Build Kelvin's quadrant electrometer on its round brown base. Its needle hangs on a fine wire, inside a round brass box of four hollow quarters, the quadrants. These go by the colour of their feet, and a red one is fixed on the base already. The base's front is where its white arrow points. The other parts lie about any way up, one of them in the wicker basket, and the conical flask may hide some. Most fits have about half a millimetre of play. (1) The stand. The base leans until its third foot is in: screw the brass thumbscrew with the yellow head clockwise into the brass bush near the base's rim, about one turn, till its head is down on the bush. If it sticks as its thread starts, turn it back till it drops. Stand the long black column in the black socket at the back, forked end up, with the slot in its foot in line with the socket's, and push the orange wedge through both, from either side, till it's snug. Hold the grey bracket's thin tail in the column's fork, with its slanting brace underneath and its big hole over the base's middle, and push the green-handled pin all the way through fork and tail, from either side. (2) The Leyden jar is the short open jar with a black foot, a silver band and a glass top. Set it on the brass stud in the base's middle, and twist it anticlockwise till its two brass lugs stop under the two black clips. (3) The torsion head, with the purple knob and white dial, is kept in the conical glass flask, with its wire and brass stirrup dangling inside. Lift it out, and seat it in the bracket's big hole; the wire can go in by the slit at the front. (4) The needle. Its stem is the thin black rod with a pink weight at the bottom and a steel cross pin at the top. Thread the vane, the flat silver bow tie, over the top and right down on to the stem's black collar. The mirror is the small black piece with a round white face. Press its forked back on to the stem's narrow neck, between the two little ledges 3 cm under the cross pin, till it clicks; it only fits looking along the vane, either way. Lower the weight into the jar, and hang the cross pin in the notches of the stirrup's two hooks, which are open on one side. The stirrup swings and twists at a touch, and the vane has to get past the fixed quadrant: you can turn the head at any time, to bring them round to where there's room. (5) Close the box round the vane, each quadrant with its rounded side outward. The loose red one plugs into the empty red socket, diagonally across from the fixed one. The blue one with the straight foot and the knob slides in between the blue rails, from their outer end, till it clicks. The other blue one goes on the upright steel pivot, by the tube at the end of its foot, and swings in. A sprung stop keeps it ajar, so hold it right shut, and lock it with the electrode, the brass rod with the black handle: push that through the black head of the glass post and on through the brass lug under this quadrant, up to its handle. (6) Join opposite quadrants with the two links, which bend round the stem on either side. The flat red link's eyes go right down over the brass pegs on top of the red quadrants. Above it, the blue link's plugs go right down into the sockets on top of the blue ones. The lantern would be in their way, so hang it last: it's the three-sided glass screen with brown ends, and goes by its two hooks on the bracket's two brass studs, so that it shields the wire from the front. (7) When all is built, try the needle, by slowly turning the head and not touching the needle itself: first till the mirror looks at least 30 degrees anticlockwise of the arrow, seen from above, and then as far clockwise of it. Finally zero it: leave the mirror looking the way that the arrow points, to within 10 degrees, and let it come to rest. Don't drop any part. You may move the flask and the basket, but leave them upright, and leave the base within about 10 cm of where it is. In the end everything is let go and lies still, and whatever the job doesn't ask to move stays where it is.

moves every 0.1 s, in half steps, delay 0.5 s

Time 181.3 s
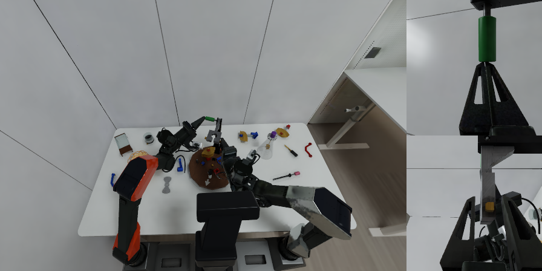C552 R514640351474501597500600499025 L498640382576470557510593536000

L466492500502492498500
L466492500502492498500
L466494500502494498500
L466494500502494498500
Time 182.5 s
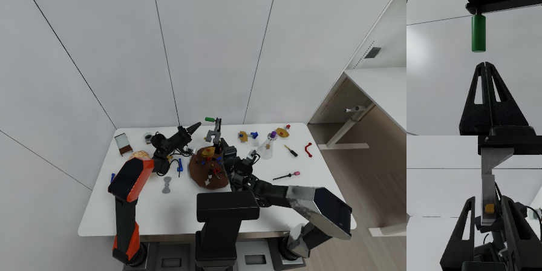C552 R514640351474501597500600499025 L493644377580472554510594534000

L494498502
hold
hold
hold
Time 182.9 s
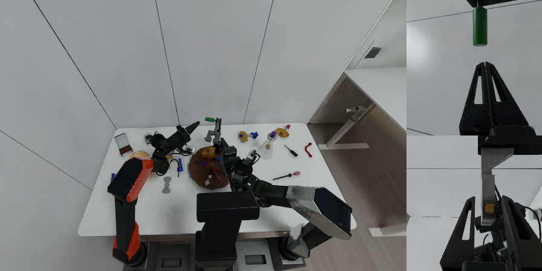C552 R514640351474501597500600499025 L491643378578471555510593534000

hold
L515496511502514504500
L527492520502524508500
L523494523502518508500
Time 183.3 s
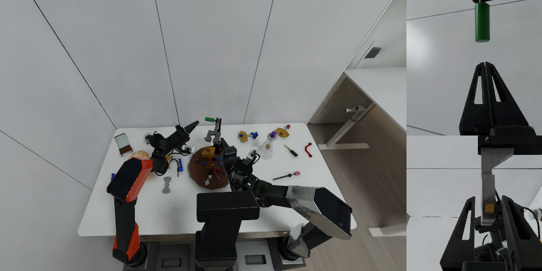C552 R514640351474501597500600499025 L490643378578471556510593535000

L521498515500512506500
L524498507500510504500
L522500503502508504500
L518504501
L520504497
L518504497
